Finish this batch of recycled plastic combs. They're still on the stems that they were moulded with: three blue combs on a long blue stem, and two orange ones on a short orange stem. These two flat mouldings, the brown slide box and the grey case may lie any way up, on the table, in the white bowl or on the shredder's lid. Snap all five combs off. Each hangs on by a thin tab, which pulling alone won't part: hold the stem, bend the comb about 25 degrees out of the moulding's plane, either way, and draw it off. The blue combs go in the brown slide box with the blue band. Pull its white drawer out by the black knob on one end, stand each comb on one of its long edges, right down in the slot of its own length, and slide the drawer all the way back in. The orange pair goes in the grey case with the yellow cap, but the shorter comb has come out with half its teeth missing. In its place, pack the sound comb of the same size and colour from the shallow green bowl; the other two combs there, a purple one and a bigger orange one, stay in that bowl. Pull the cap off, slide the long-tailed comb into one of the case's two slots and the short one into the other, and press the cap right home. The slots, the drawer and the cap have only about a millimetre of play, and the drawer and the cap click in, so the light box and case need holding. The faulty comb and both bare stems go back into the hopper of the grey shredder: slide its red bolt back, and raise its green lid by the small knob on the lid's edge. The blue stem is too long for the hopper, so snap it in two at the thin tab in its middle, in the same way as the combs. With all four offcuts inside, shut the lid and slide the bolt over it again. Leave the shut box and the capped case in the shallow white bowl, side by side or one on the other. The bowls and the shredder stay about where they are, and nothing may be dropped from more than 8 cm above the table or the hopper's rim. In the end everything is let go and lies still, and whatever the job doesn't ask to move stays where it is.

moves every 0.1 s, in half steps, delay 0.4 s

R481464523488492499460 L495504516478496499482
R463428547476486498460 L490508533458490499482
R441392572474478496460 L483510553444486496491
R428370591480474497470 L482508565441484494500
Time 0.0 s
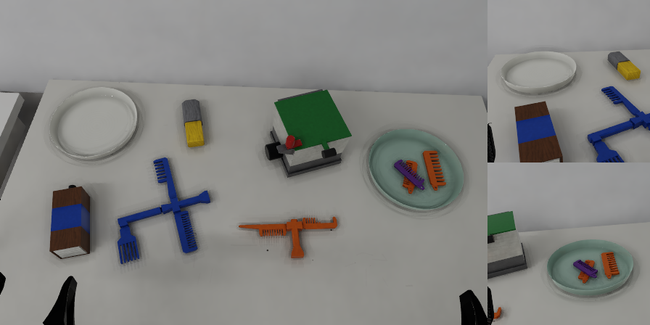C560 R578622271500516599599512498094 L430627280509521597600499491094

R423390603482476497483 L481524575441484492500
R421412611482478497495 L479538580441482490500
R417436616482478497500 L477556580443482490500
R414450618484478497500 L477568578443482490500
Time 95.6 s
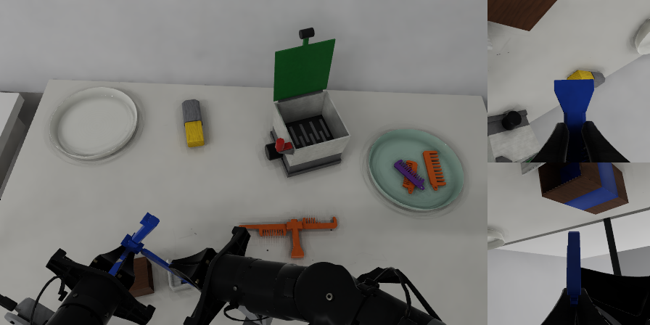C560 R473632284418550527460483410004 L456636292513558580420459543011

R501494520522454501497
R501494518524454500497
R501492518526452500497
R499490518526450500497
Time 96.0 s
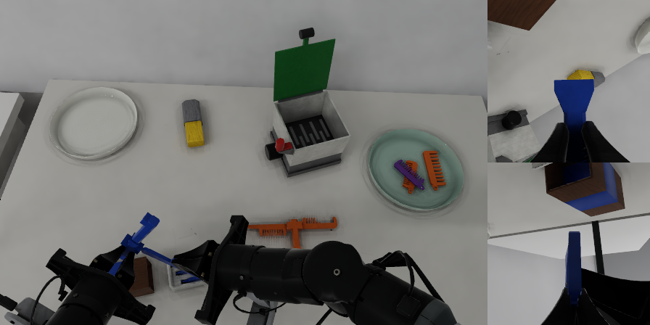C560 R474632286415549519473491404004 L456635292513558580420459543011

R505494518522452501497
R511498517520456501497
R521502517516464501497
R529506518512472501497
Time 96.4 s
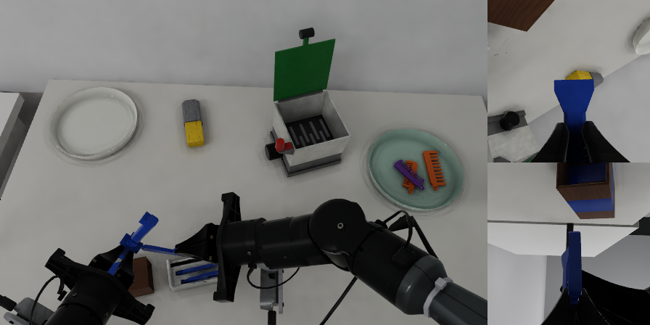C560 R475632290413549503498504400004 L456635293513558580420459543011

R525506512506482502497
R519504509500492502497 L492498503
R515504509 L490498503
R513502509 L494500500
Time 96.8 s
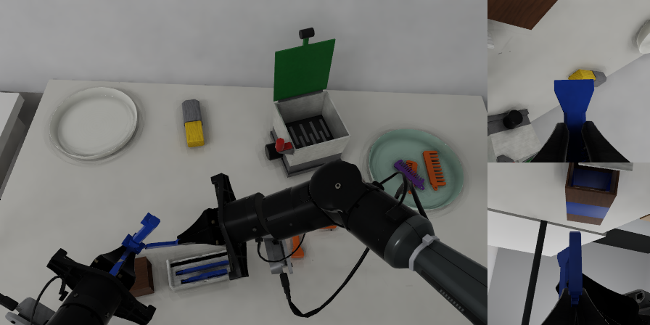C560 R476632294414550488522515404004 L457636292515558580420460544011

R502494500
R498490494496500506497
R498492494496500506497
R500494494
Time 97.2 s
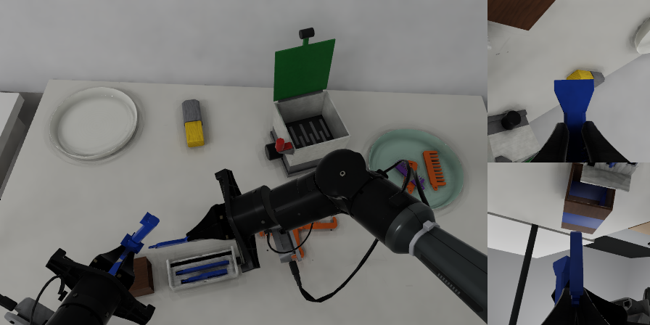C560 R479634295416552485527517405004 L456635292513558580420459543011

R500496494
R500498494
R500498494
R500498496
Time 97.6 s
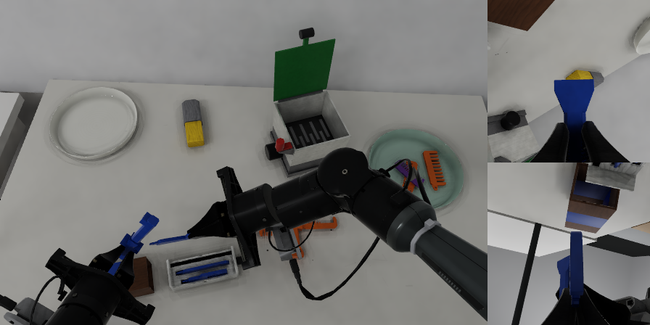C560 R479634296415551486527518405004 L456635292513558580420459543011

hold
hold
hold
R500516500499500482497 L470500496502488498490
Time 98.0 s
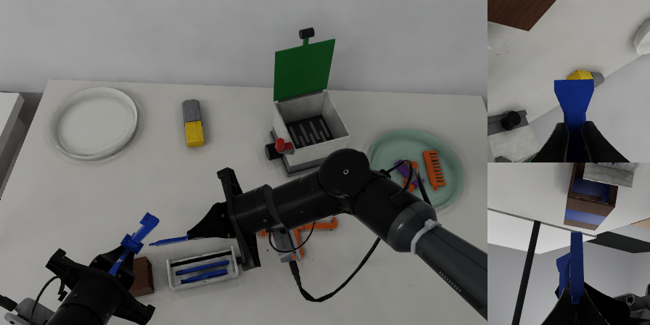C560 R479634296415550485527517405004 L456635292513558580420459543011

R498534502496502466497 L441502494502476496490
R498532502496502470497 L445504494502476498490
R501542510498506466497 L448504495502478498490
R503548518499508460497 L450502495502478496490
R504544526501512460497 L458502495502482498490
R506538530504514464497 L466504496500486500490
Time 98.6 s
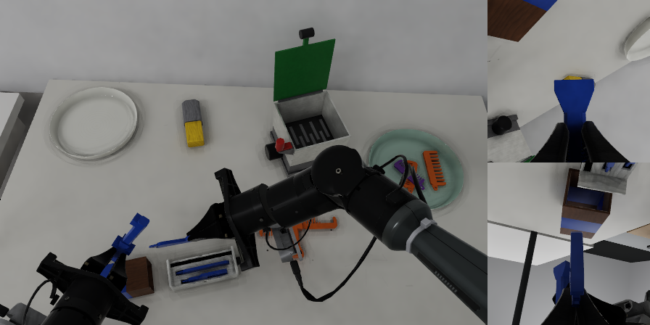C560 R478635295419557484528513405004 L452636292509558581417459538011

R506528530506514472497 L478502497500492500490
R506522530507512480497 L488502499
R504514526507510487497 L490502501
R501508522507506491497 L492502501
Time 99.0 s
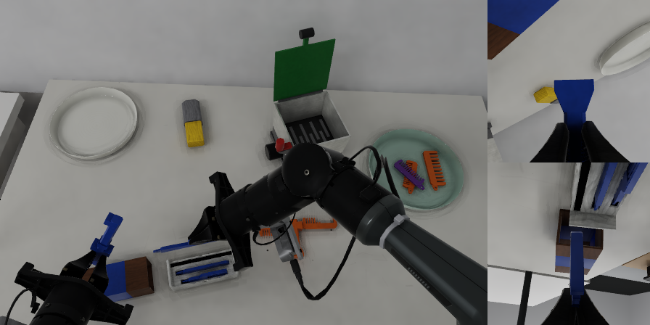C560 R479641296431571485527506404004 L445636291502557582413461529011

R499506520508504495497 L494502500
R499504518508504495497 L494502500
R499504518508504497497 L496502500
R499506518508504497497
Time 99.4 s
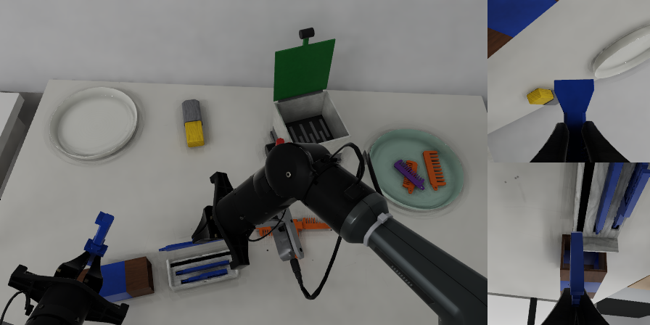C560 R479643298438577487524502403004 L444635291501557582412462527011

R501512514506504496497
R501518510504504494497
R500520504500502494497
R500512504
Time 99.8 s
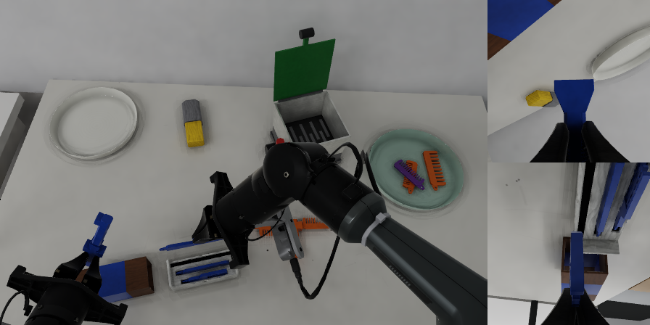C560 R479644298438578487523502403004 L443636290500557582412461527011

R500512502
R502512500500500496497
R502516498498500494497
R504520498498500494497
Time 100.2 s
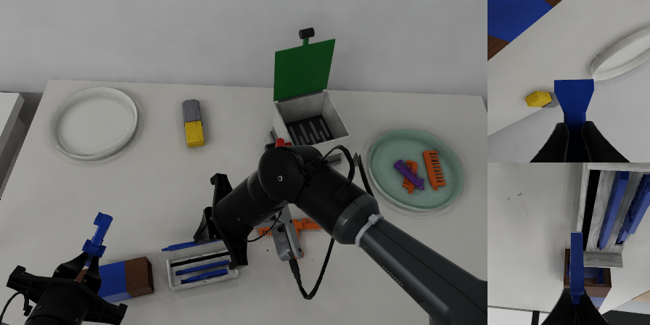C560 R480647298441580488523502403004 L443636290500557582412461527011

R504512498
R504506498
R504502498
R504502498
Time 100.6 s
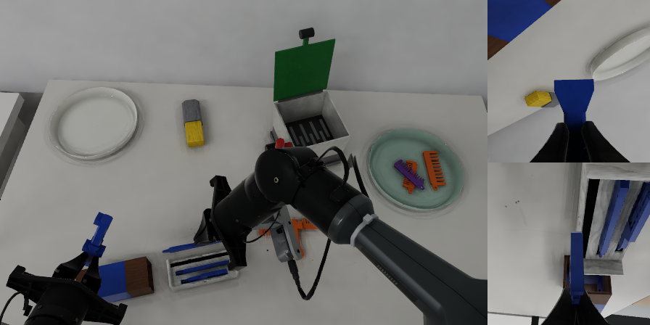C560 R480649298442580487522501403004 L443636291500557582412461527011

R504502498
R504502498
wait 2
R506514496498502500497
R507528491498504500497
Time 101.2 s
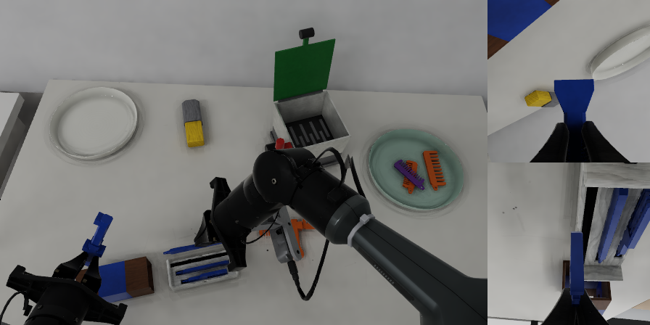C560 R480649298443581487523500403004 L443636291500557582412461527011

R506532494
R500524496
R496514500
R500516500
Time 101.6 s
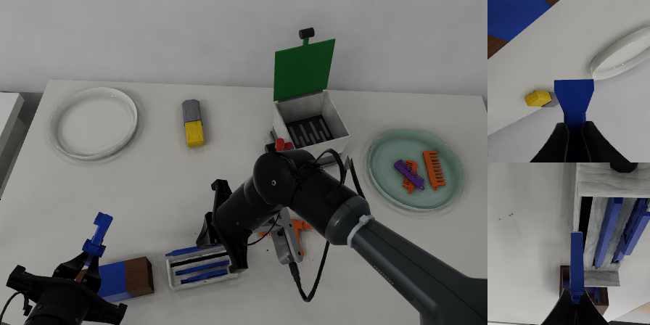C560 R481652297444582486522499403004 L443636291500557582412461527011

R502522502
R502526502
R500520504
R498518504
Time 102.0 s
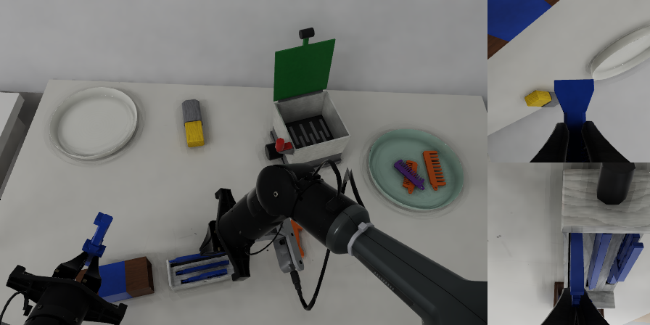C560 R481655296443581487521500402004 L443636291500557582412461527011

R498520504
R498522504
R498526504
R500524502
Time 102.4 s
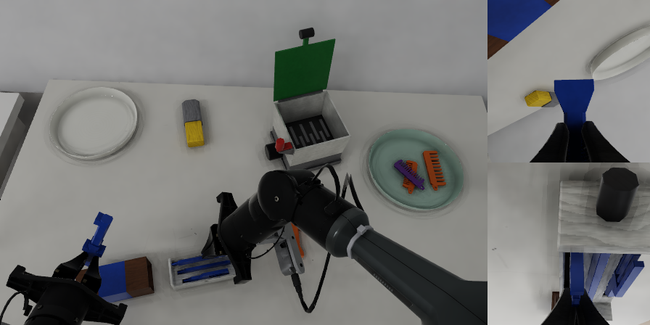C560 R482658296443581487522500402004 L443636291500557582412461527011

R500522500
R500514500
R498508502
R498506502
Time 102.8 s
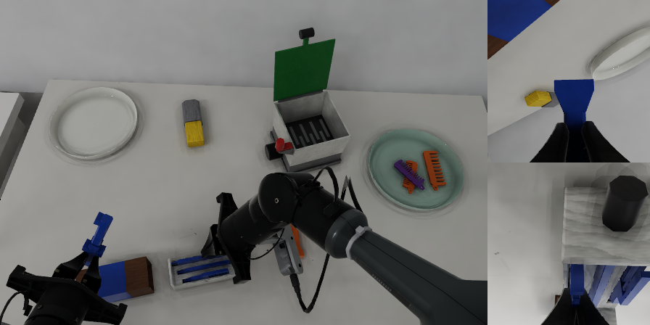C560 R482660296443581488521501402004 L443636291500557582412461527011

R498506502
R498504502
hold
hold
hold
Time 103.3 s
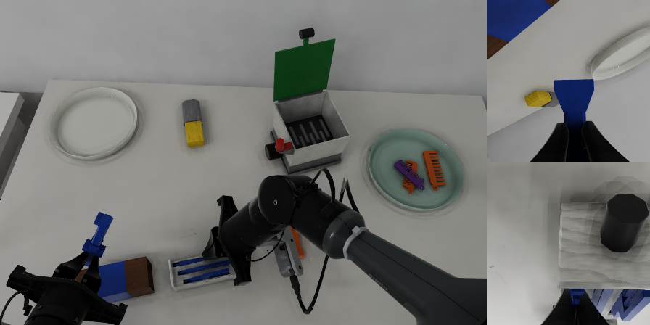C560 R482662296443581487521500402004 L443636291500557582412461527011

hold
R500500500500500500514
R502500500500500500506
hold
hold
